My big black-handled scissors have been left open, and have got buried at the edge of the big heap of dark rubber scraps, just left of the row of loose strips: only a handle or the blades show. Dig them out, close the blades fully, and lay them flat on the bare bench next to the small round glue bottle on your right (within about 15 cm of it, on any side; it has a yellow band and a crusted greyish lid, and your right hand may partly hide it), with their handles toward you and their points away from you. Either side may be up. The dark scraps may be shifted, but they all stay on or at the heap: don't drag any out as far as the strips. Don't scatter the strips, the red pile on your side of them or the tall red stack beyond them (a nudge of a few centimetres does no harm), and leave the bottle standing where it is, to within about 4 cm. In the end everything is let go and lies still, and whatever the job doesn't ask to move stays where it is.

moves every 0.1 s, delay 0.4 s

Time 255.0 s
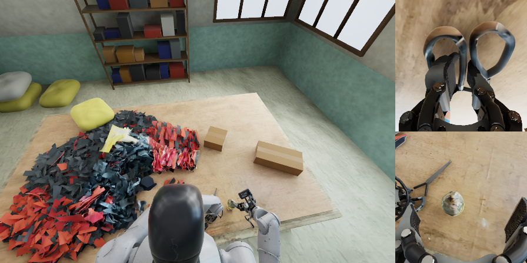C548 R575779354462557573589500546121e581760233 L530826339499600503431497572011e463724322

L503501497
L502501497
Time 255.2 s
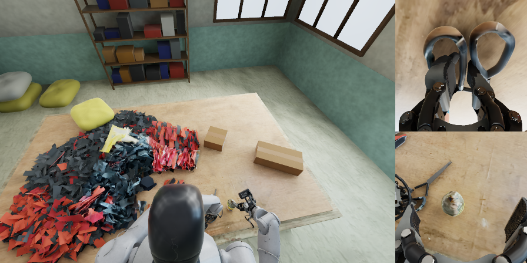C548 R575779354462557573589500546121e581760233 L530827340499600502431498573011e463725321

L502501497
L501500497
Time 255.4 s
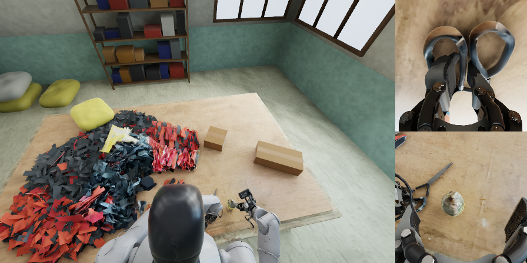C548 R575779354462557573589500546121e581760233 L530828340499600501432499573011e463727320

L501500497
L501500498
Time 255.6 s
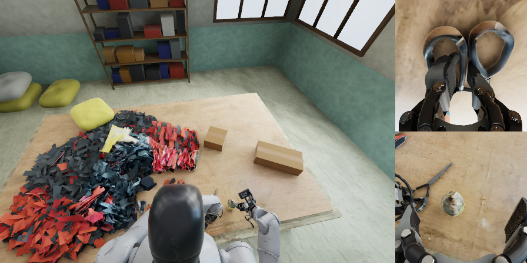C548 R575779354462557573589500546121e581760233 L530828340500600501432499573011e463727320

hold
hold
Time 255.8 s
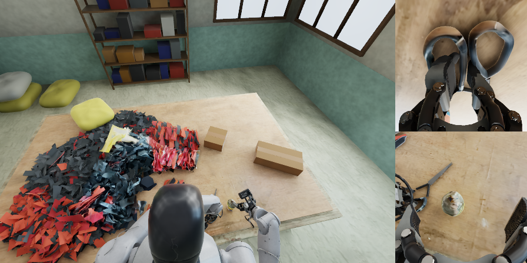C548 R575779354462557573589500546121e581760233 L530828339500600501432499573011e463727320

L500500500500500500514
L500500500500500500506
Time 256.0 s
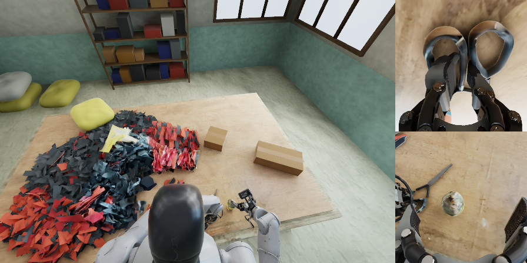C548 R575779354462557573589500546121e581760233 L530828339500600500432500573011e463727320

hold
hold
hold
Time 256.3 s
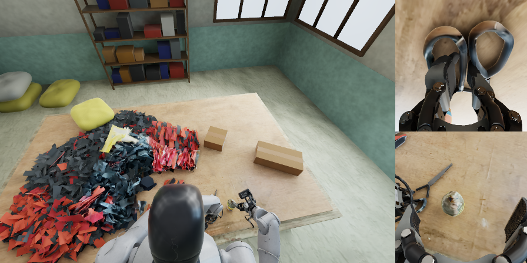C548 R575779354462557573589500546121e581760233 L530828339500600500432500573011e463727320

hold
hold
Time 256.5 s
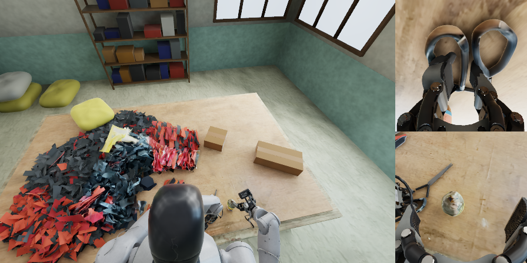C548 R575779354462557573589500546121e581760233 L530828339500600500432500573018e463727320

L500491500500496500500
L500481500500493500500
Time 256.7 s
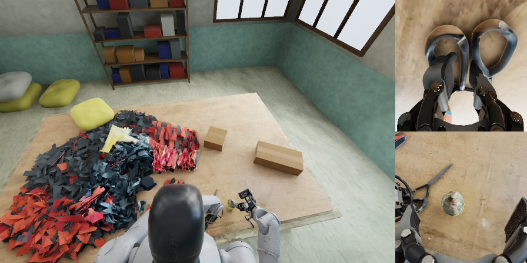C548 R575779354462557573589500546121e581760233 L530828339500600500432500573017e463727320

L498484500499495499533
L495493500499497499533
L493499499500496500522e497488507
L494499498500496500505e499486506
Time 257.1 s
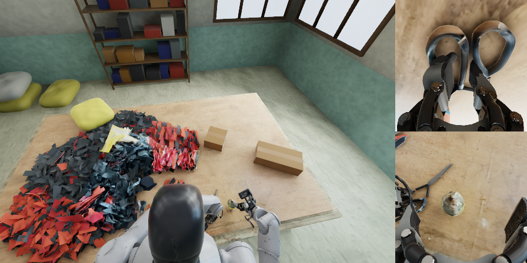C548 R575779354462557573589500546121e581760233 L530826339500600500429500570017e462727321

L491499501501498501500
L491499500501497501500
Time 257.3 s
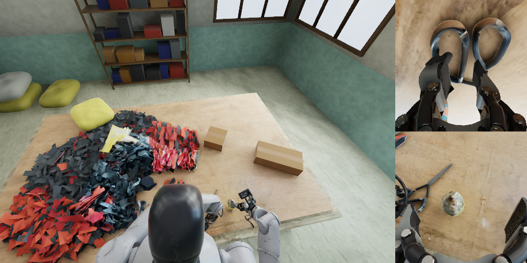C548 R575779354462557573589500546121e581760233 L530823338500600500427500568036e461725323

L495503500
L500506499
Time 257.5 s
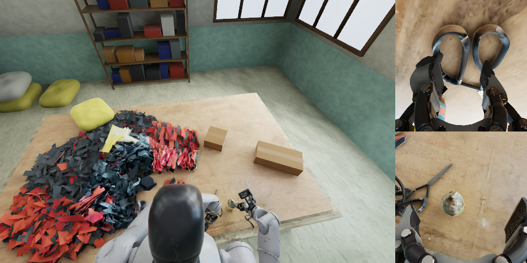C548 R575779354462557573589500546121e581760233 L529823337501600498425502566048e460724324

L501508499499499499500
L500508499
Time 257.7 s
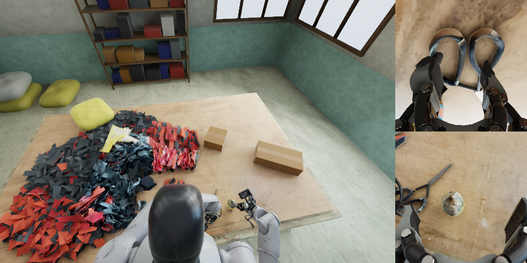C548 R575779354462557573589500546121e581760233 L527823337500600499424501565049e459722325

L500508500
L499508500500499500500
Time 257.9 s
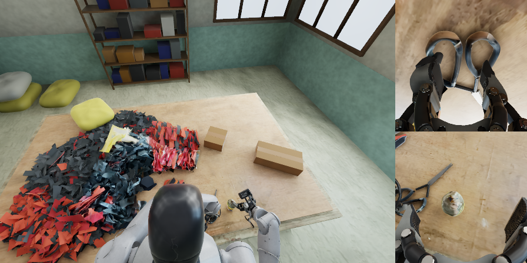C548 R575779354462557573589500546121e581760233 L526824338500600500422500563049e458722325

L500507500
L500504500500499501460
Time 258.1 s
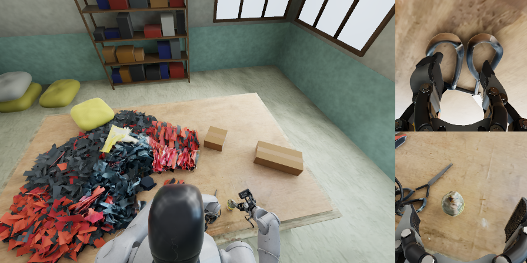C548 R575779354462557573589500546121e581760233 L526825337500600499422501563049e459723325

L500502500500500500460
L500501499500500500464
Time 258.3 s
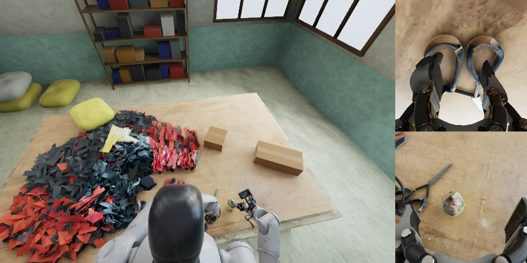C548 R575779354462557573589500546121e581760233 L526827337501600499422501562049e459724324

L500501499500500500475
L500501499500500500475
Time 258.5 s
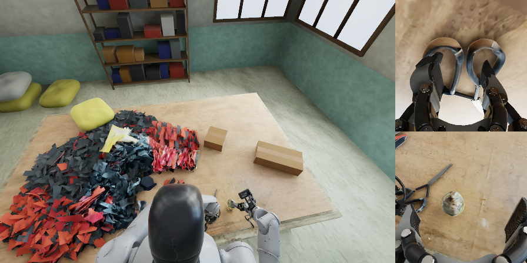C548 R575779354462557573589500546121e581760233 L526828337500600499421501562043e459725324

L499501499500500500475
hold
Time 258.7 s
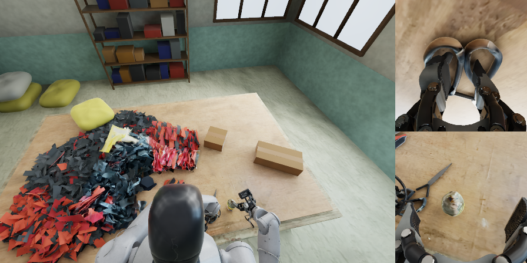C548 R575779354462557573589500546121e581760233 L526828337500600499421501562026e459725323

hold
hold
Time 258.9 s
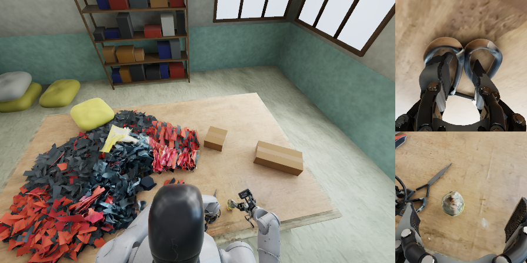C548 R575779354462557573589500546121e581760233 L526828337500600499421501562026e459725323

hold
L500499499500500500514
L500498499500500500511
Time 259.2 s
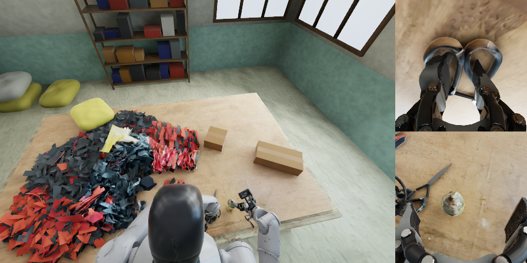C548 R575779354462557573589500546121e581760233 L526828337500600500421501562026e459725323

L500498500500500500510
L500499501
L499482501
L499464501
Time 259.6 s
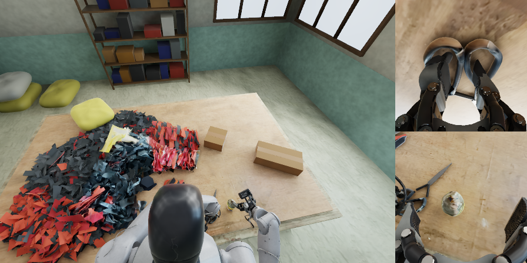C548 R575779354462557573589500546121e581760233 L526828337500600500421501562031e459725323

L495456506
L488459508
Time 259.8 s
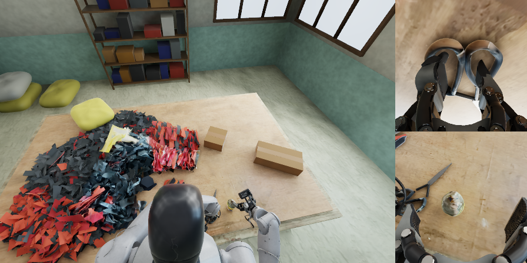C548 R575779354462557573589500546121e581760233 L526828337500600500421501562036e459725324

L481462510
L479462510
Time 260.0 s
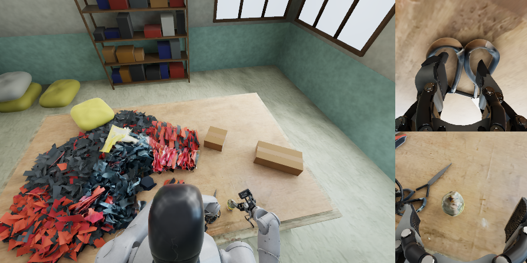C548 R575779354462557573589500546121e581760233 L526824337500600499421500561036e458722325

L487476507e487478508
L497491504e498488502
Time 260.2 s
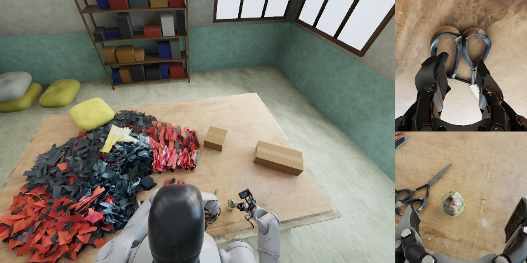C548 R575779354462557573589500546121e581760233 L525818337500600499421501562036e455718328

hold
hold
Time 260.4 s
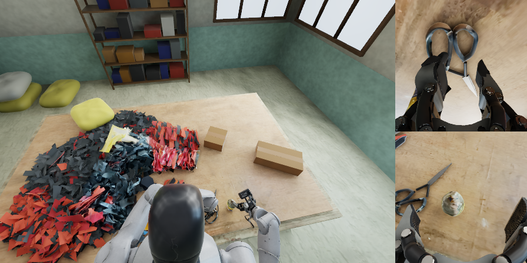C548 R575779354462557573589500546121e581760233 L520809339500600499421500561036e449712332

hold
hold
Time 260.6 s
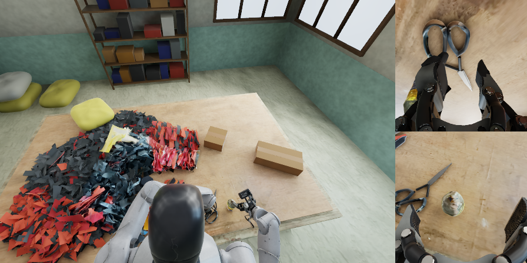C548 R575779354462557573589500546121e581760233 L518805340501600499421501561036e447708333

hold
hold
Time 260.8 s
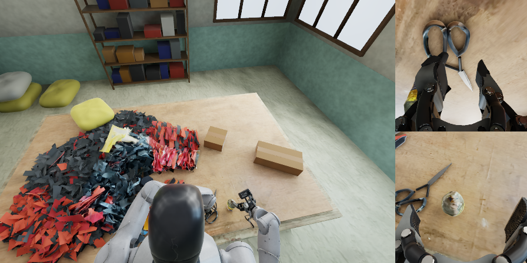C548 R575779354462557573589500546121e581760233 L518805340500600499421501561036e447708333

hold
hold
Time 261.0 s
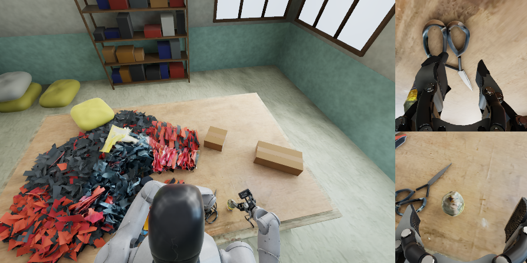C548 R575779354462557573589500546121e581760233 L518805340500600500421501561036e447708333

hold
hold
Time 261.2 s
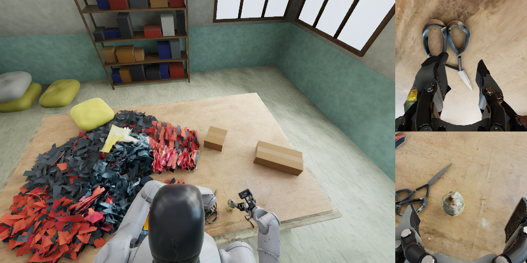C548 R575779354462557573589500546121e581760233 L518805340500600500421501561036e447707333

hold
hold
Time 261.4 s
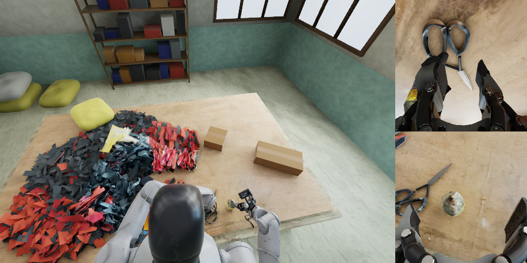C548 R575779354462557573589500546121e581760233 L518805340500600500421501561036e447707333

hold
hold
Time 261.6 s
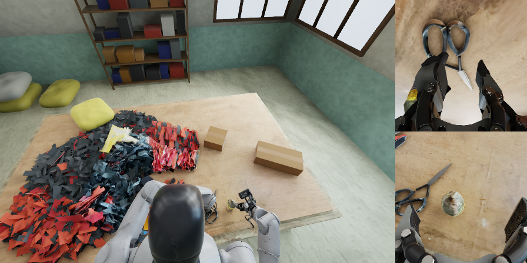C548 R575779354462557573589500546121e581760233 L518805340500600500421501561036e447707333

hold
hold
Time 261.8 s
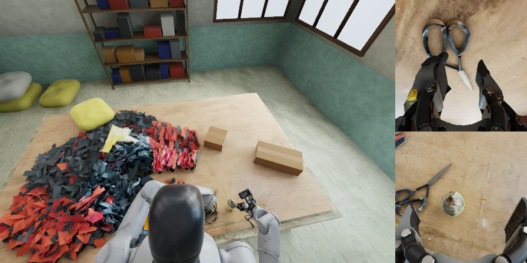C548 R575779354462557573589500546121e581760233 L518805340500600500421501561036e447707333

done
